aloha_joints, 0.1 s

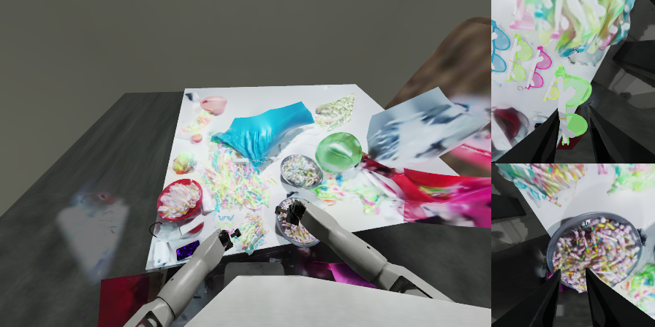R joints -4 -36 41 90 37 -49 60, 394 -209 262, 0 0 -100, 95 -31 1, 36. L joints -10 26 -35 -80 -30 47 38, 280 192 138, 0 0 -100, -87 -50 0, 39. Torso joints -65. Base. Camera 159 59 1157, 60 1 -80, 0 -100 -1
[-0.175, 0.451, -0.604, -1.395, -0.518, 0.824, 0.662, 0.44, -0.067, -0.621, 0.713, 1.575, 0.648, -0.852, 1.054, 0.39, -0.065, 0.000, 0.000, 0.000]

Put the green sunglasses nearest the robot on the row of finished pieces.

[-0.154, 0.414, -0.606, -1.363, -0.523, 0.850, 0.665, 0.00, -0.067, -0.621, 0.713, 1.575, 0.648, -0.852, 1.054, 0.41, -0.065, 0.000, 0.000, -0.001]
